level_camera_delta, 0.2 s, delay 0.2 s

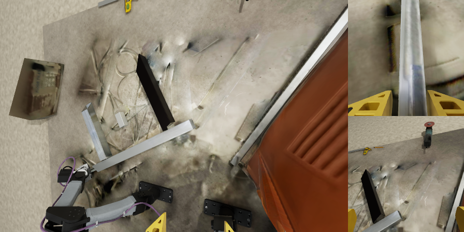R -55 228 -187, -7 44 89, 98 18 -2, 93. L -869 668 -407, -68 66 -33, -43 1 90, 27. Camera 696, -36 93 -4, 93 36 0

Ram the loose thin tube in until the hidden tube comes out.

R500500500500500500500 L508516499498500494529
